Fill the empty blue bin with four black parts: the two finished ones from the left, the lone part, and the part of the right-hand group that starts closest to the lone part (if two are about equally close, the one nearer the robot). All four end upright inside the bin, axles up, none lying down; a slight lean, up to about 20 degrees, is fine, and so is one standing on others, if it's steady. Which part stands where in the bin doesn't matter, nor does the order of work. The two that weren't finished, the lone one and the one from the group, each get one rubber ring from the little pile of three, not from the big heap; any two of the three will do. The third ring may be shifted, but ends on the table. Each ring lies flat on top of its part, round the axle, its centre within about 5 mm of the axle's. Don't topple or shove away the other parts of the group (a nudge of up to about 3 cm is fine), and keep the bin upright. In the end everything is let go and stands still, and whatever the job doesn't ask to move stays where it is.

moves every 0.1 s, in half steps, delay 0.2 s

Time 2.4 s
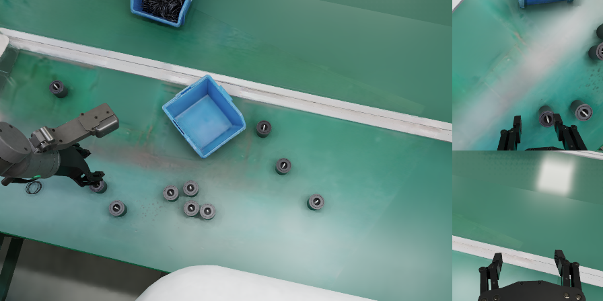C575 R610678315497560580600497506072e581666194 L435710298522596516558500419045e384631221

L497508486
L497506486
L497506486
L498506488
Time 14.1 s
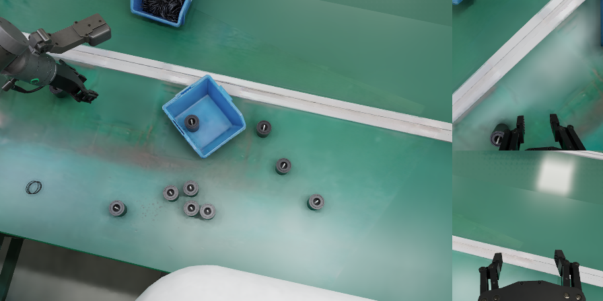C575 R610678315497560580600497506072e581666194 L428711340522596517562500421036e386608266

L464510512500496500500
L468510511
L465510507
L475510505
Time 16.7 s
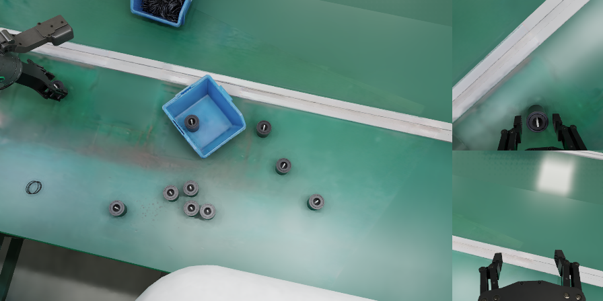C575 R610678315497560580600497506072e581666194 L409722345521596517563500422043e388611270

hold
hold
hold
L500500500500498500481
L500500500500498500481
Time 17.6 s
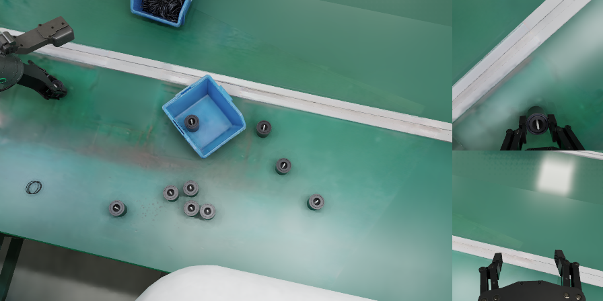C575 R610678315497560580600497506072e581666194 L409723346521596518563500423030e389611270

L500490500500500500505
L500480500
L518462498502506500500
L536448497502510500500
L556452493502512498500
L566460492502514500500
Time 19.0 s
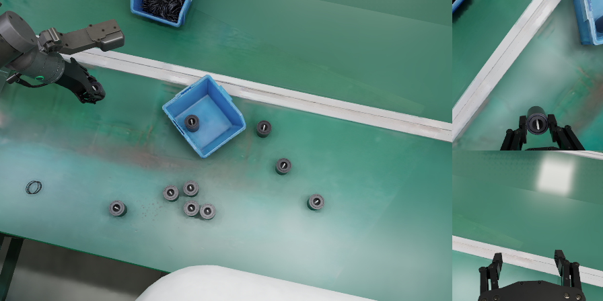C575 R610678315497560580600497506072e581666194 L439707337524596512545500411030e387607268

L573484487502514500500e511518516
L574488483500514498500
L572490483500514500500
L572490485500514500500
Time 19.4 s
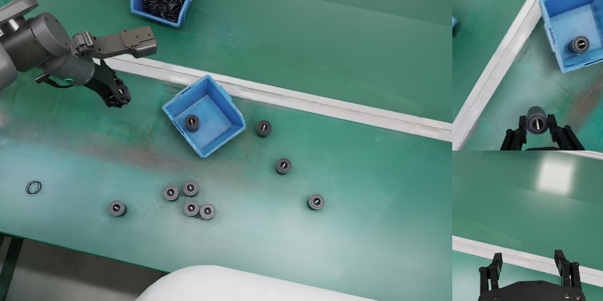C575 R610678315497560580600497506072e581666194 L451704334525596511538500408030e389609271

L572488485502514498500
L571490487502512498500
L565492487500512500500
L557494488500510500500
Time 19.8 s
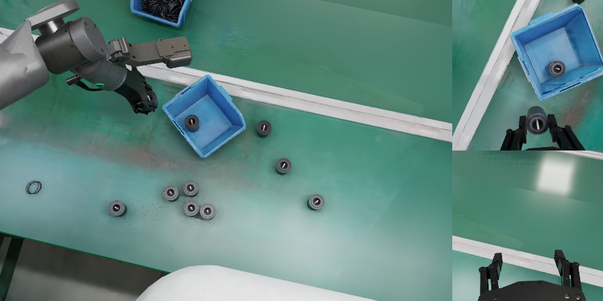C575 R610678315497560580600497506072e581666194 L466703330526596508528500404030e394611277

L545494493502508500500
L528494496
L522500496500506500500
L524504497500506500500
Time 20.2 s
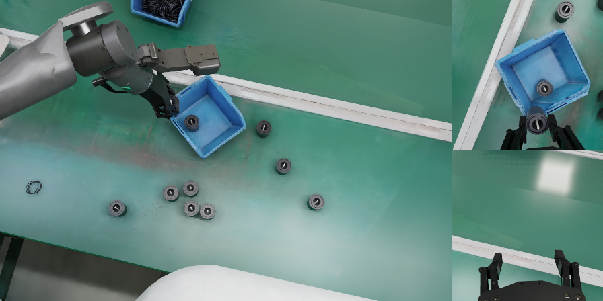C575 R610678315497560580600497506072e581666194 L475702328527596506523500403030e397613281

L522504497502506500500
L516502501
L514504497500504500500
L516504497500506500500
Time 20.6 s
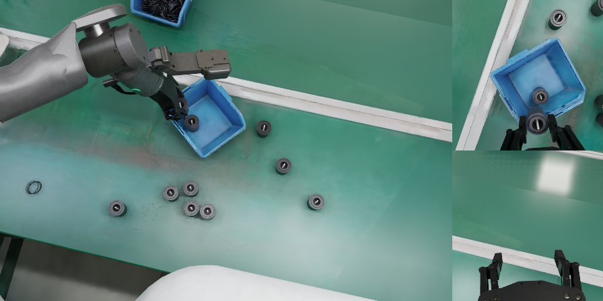C575 R610678315497560580600497506072e581666194 L479703327527596506520501402030e399614283

L514504499
L515502501500504500500
L510500500
L503498504
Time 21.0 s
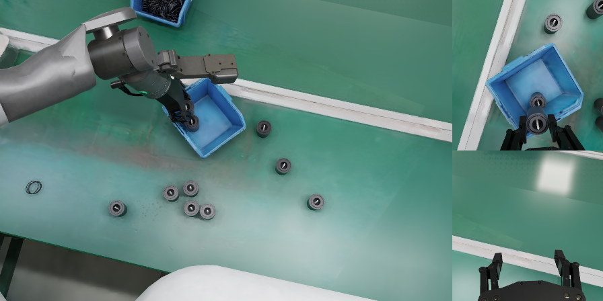C575 R610678315497560580600497506072e581666194 L482704326527596505517500401030e401614284

L501498506
L501498504
L501498504
L501498504
L501498504
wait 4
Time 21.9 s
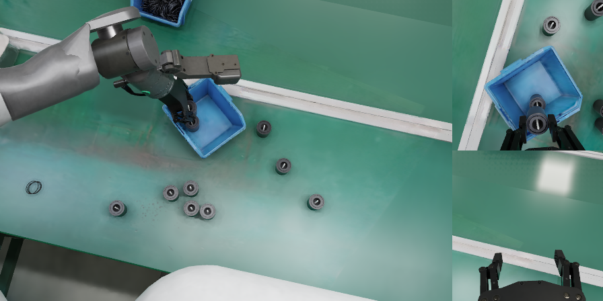C575 R610678315497560580600497506072e581666194 L482704326527596504516500401030e402614285

L516506490500506500500
L534512479500510500500
L543524471500514498500
L542534467498516500500
L524544477498510500500
L506544491
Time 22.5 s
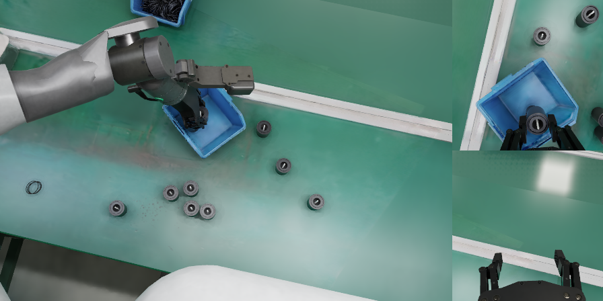C575 R610678315497560580600497506072e581666194 L490708322527596503507501400030e405617287

L495542495
L499532496
L499526496
L499522496
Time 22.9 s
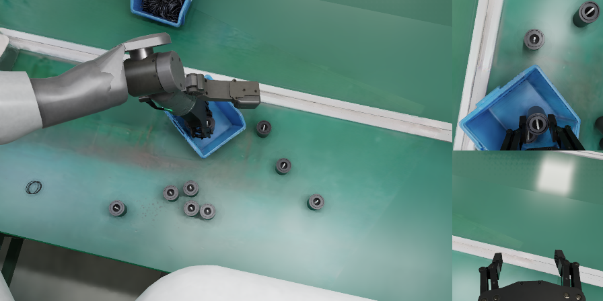C575 R610678315497560580600497506072e581666194 L491715322528596502505501400030e408619288

L499520496
L499518496
L499512496
L499512496
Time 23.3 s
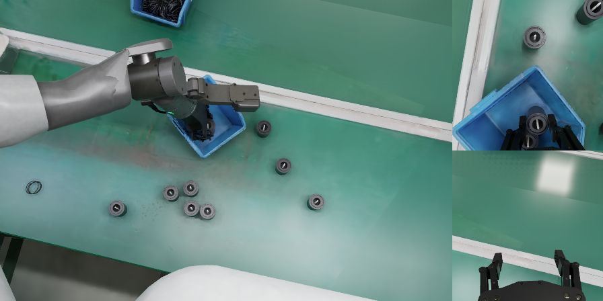C575 R610678315497560580600497506072e581666194 L491719322528596502505501400030e409621288

L499516496
L499514496
L499508496
L499504496
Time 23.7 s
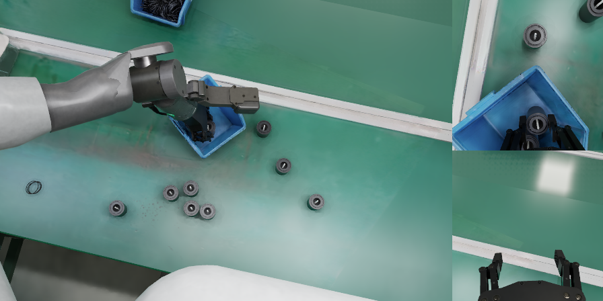C575 R610678315497560580600497506072e581666194 L491721322528596502505501400030e410622288

L499502496
L499502496
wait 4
L500500500500500500514
L500500500500500500507
hold
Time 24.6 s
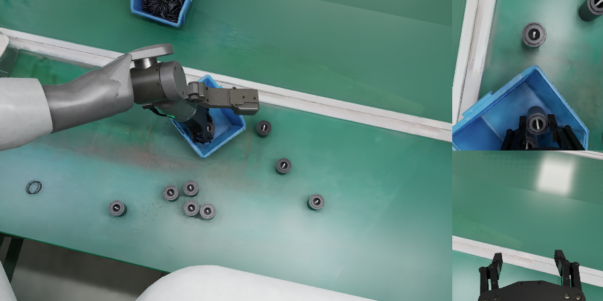C575 R610678315497560580600497506072e581666194 L491722321528596502505500400032e410622288

hold
hold
hold
hold
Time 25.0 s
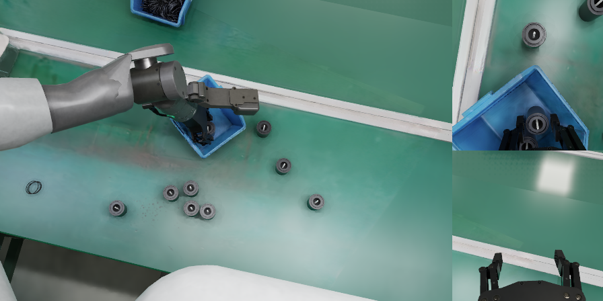C575 R610678315497560580600497506072e581666194 L491722321528596502505500400037e409622288

L494476499
L485452499
L485438505
L487438505
L471446498500496502500
L457456491499492504500
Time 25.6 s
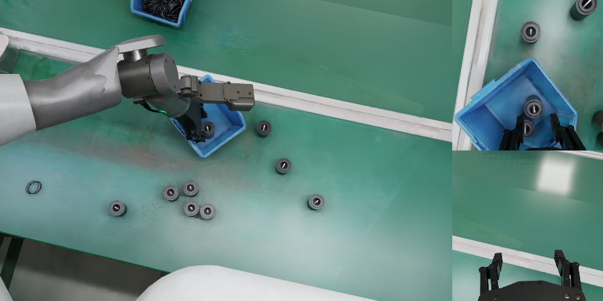C575 R610678315497560580600497506072e581666194 L488713320527596501505500400037e405618286

L443474483499490504500
L437486480499490504500
L435492481499490506500
L434496479499490506500
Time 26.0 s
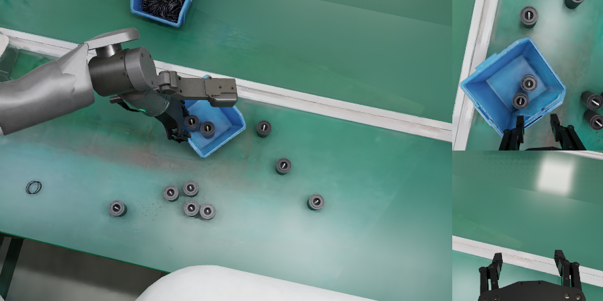C575 R610678315497560580600497506072e581666194 L478706318525597502510499401037e398613281

L432500479499490506500
L432502479497490507500
L432506477497490507500
L432506477499490506500
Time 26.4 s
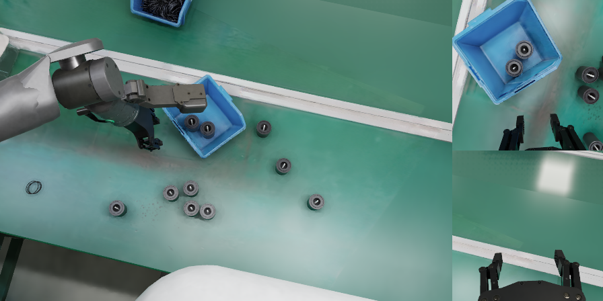C575 R610678315497560580600497506072e581666194 L463705313520598503518499402037e390610272

L434506477499490506500
L434508477497490507500
L432510477497490505500
L434510477497490505500
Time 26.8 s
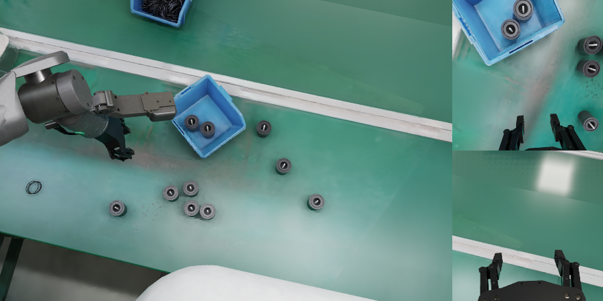C575 R610678315497560580600497506072e581666194 L451707309516599503525499403037e385607264

L434510477497490507500
L434510477499490506500
L435510475499490504500
L434510475497490507500
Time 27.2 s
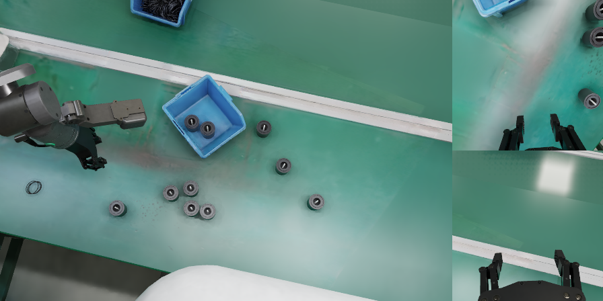C575 R610678315497560580600497506072e581666194 L435709304511599503532499405037e380604254

L432510475497490507500
L434512479497490505500
L430514478497490507500
L430512478497490507500
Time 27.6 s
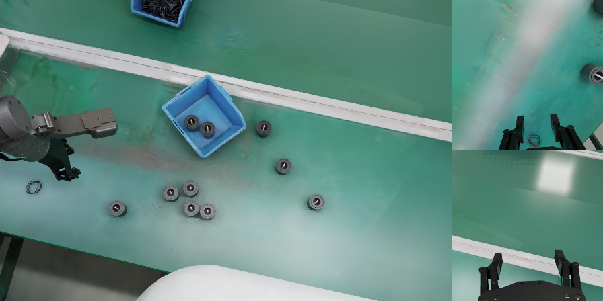C575 R610678315497560580600497506072e581666194 L424710300508600502538499407037e378601247

L436512479497490507500
L459508488499494504500
L467506490498496502500
L465506489498494502500
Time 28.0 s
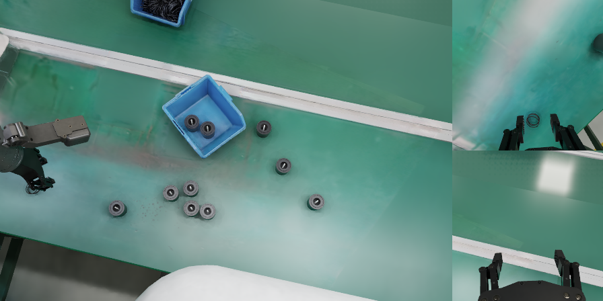C575 R610678315497560580600497506072e581666194 L411713296503600501543499410037e377598241

L463508489499494504500
L472506492
L476504495500496502500
L480504494
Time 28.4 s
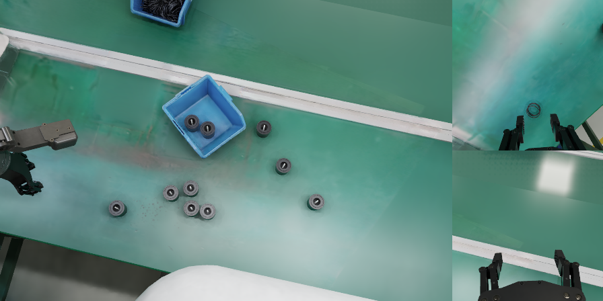C575 R610678315497560580600497506072e581666194 L405714294502600501545500411037e377597239

L483504495
L483504495498496502500
L483504495
L485502495
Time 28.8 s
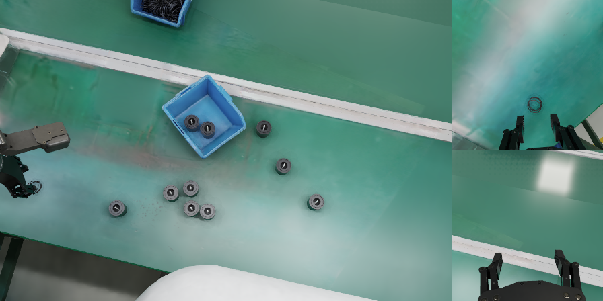C575 R610678315497560580600497506072e581666194 L402714293501600501547500412037e377597237

L489502498
L494502499
hold
hold
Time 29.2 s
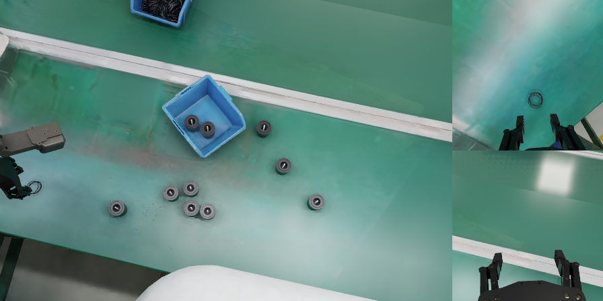C575 R610678315497560580600497506072e581666194 L400715292500600500548500412037e377597238

hold
L498522498500498502506
L498538498500498502506
L501536494
L501530496
L502528498
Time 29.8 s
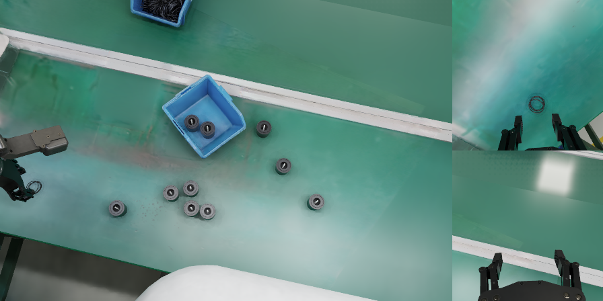C575 R610678315497560580600497506072e581666194 L400720292500600500549501413042e377598240

L500524498
L500518498
L500516498
L500514500
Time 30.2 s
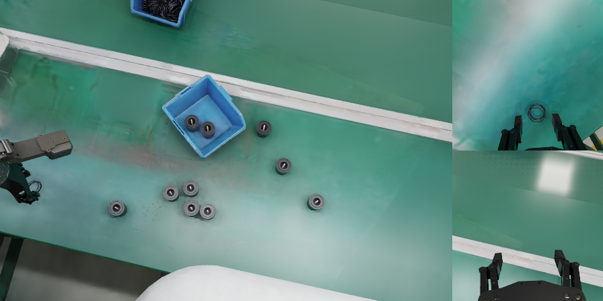C575 R610678315497560580600497506072e581666194 L400725292499600500549501413042e378599243

L500510500
L500508500
L500506500
L500506500
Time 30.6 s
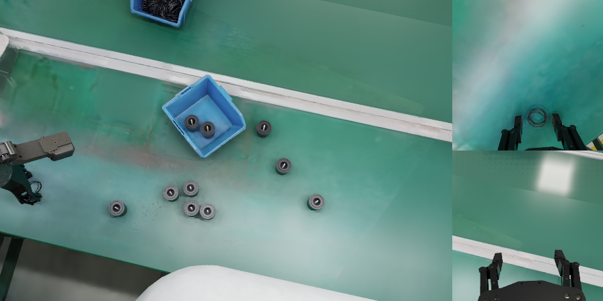C575 R610678315497560580600497506072e581666194 L400727292500600500549500413042e378600245

L502504500
L502504500
L500504500
hold
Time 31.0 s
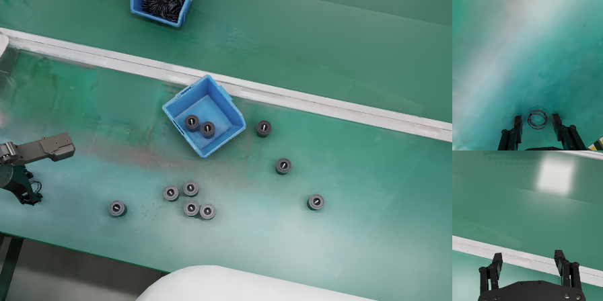C575 R610678315497560580600497506072e581666194 L400728292499600500549500413042e378601246

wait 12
L500498500
L500494500
L500494500
L502496502
L502496502
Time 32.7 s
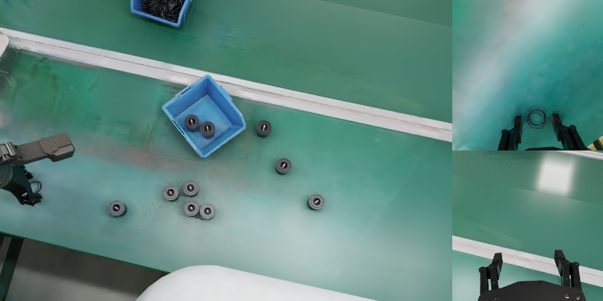C575 R610678315497560580600497506072e581666194 L400727291500600500549500413042e378600245

L501498504
L501498504
hold
hold
hold
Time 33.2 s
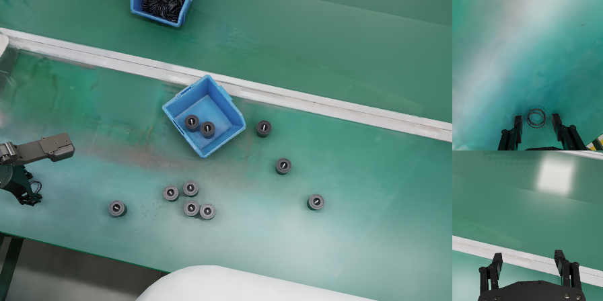C575 R610678315497560580600497506072e581666194 L400727291500600500549500413042e378600245

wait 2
L500500500500502500477
L500500500500502500477
L502500500500500498486
hold
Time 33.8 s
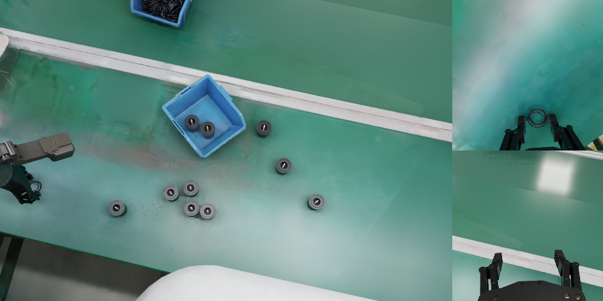C575 R610678315497560580600497506072e581666194 L400727292499600500548500412028e378600245

hold
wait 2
L498490500
L498480500
L519470494502496502500
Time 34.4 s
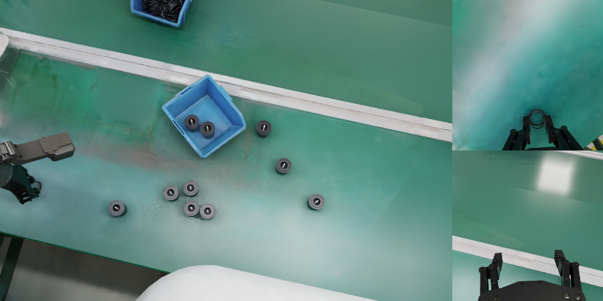C575 R610678315497560580600497506072e581666194 L400727292500600500548500412020e378600245

L540466488502492500500
L561472481500492498500
L565478480500492500500
L563482479500494498500
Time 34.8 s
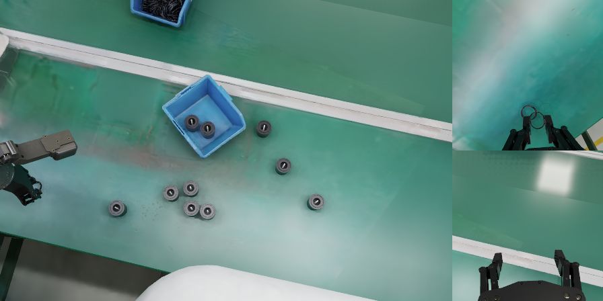C575 R610678315497560580600497506072e581666194 L405721290500600500552500415020e377599242

L563486479500494498500
L566488476500492500500
L563488477500494500500
L563490477500496500500
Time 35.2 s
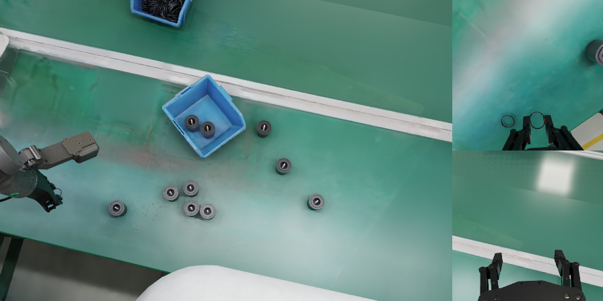C575 R610678315497560580600497506072e581666194 L419717285500600501559501420020e378600243

L565490478500494498500
L561492479500496498500
L534496487
L530496488498500500500
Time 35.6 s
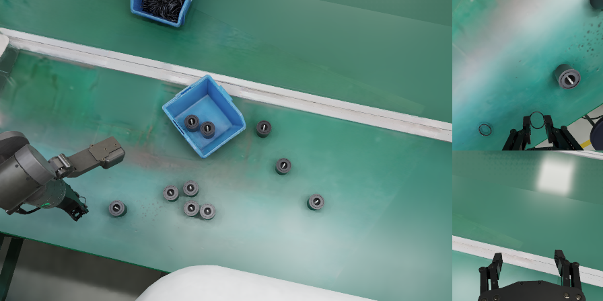C575 R610678315497560580600497506072e581666194 L431715281500600501564501423020e378602247

L530496488498496500500
L532496489
L527496490500498500500
L522498489
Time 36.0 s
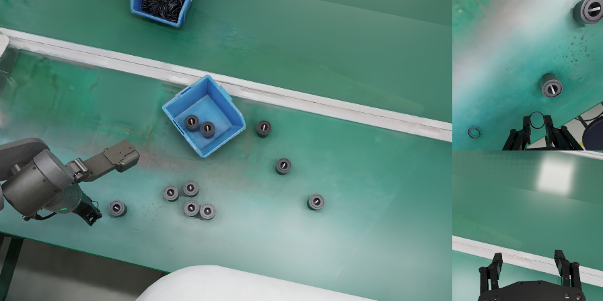C575 R610678315497560580600497506072e581666194 L436715279499600500565501424020e379603251

L517498492
L516500490500500498500
L516500490
L516498489498498500500
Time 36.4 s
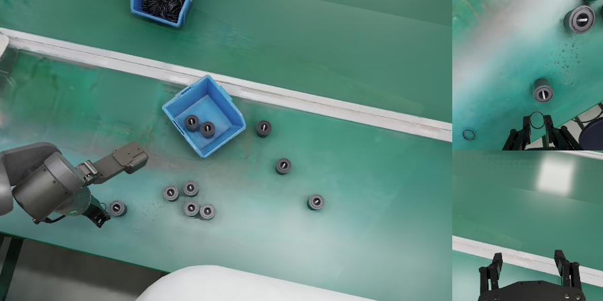C575 R610678315497560580600497506072e581666194 L439714279499600501566501425020e380604253

L512498491
L509500496
L505500497
L503500495
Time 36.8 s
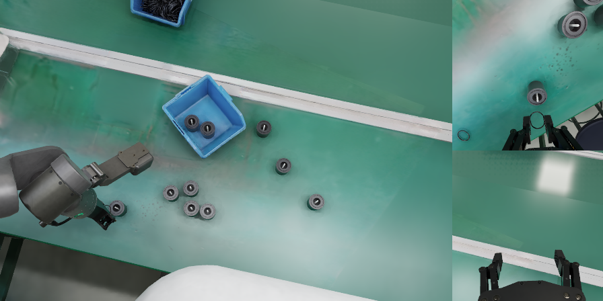C575 R610678315497560580600497506072e581666194 L441714277499600500567501426020e381605255

L501500496
L501500496
L501500496
hold
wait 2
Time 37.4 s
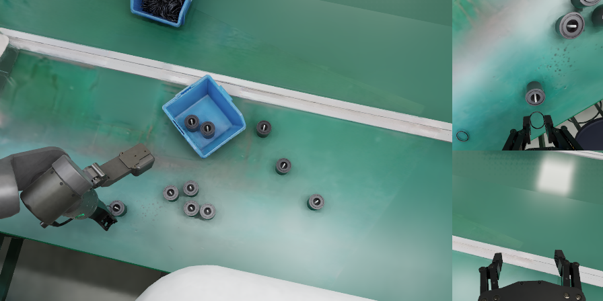C575 R610678315497560580600497506072e581666194 L442714277500600500567500426020e381605256

hold
L508500507
L515502513
L518508519
L514512520
L511512516
L506506509
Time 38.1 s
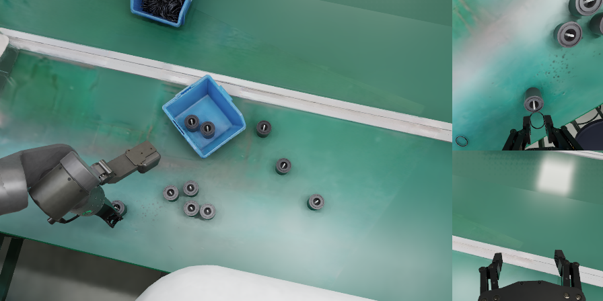C575 R610678315497560580600497506072e581666194 L445715279500600500567500426020e382607259

L501508504
L498514502
L500516500
L500516498
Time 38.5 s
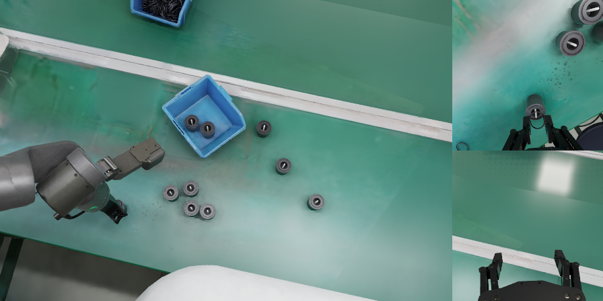C575 R610678315497560580600497506072e581666194 L446717281500600500567500426020e384608262

L498512500
L498506500
hold
hold
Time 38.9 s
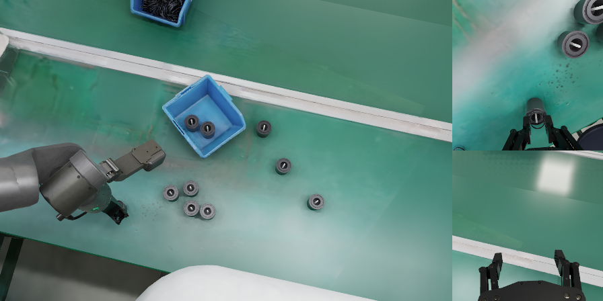C575 R610678315497560580600497506072e581666194 L446719280500600500567500426020e384608263

hold
L500502500500500500524
L500502500500500500524
L500500500500500500515
hold
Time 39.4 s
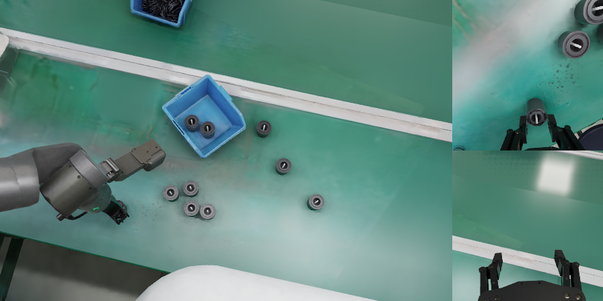C575 R610678315497560580600497506072e581666194 L446719280500600500567500426041e384609263

hold
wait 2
L500506502510500490500
L500512502518500480500
L495510487511498483500
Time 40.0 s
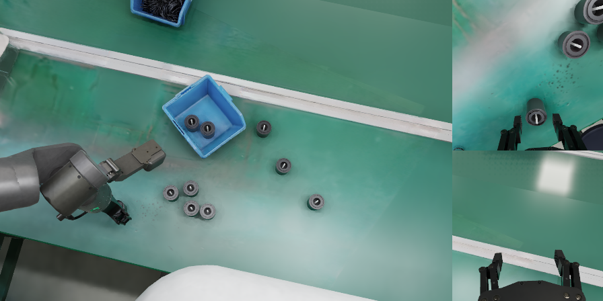C575 R610678315497560580600497506072e581666194 L446720281501600502567501426044e384608262

L495510487513498483500
L499512494518500478500
L495512487511500485500
L492506489
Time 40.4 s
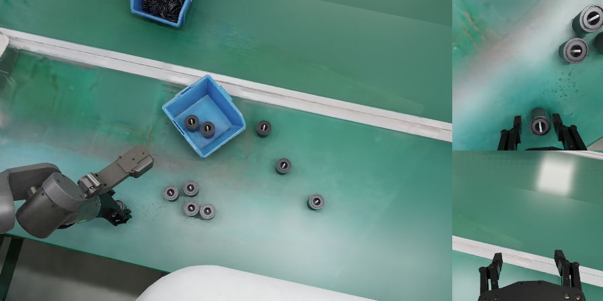C575 R610678315497560580600497506072e581666194 L447722282519597517567501425044e380604253

L495502495
hold
hold
hold
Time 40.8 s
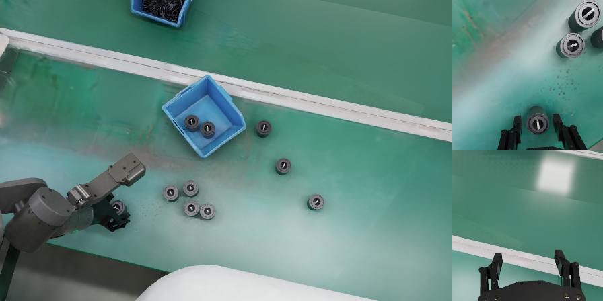C575 R610678315497560580600497506072e581666194 L446723281520596519567501426044e379603249

L500500500500500500480
L500500500500500500480
L500500500500500500488
L500500500500500500494
L500500500500500500494
